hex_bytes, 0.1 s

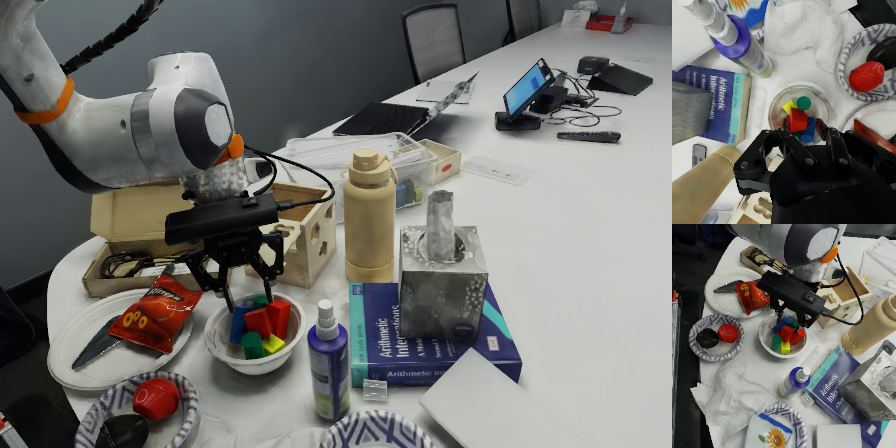R -143 451 518, 14 97 -18, -98 12 -16, 54. Camera 558, -2 53 85, 100 4 0

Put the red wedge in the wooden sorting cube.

7FE7FE82D80080080060C
